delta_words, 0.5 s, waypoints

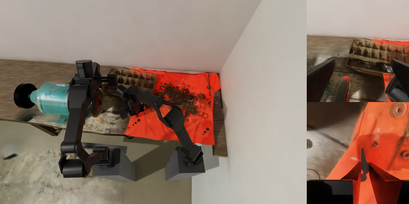R -97 899 404, 2 100 -1, 91 -1 42, 9. L -252 633 484, -1 62 78, 100 1 0, 86. Camera 924, 1 88 48, 100 -1 0

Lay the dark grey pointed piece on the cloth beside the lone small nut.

R right 23 up 69 away 16 tipaway 0 close 9 L tipaway 0
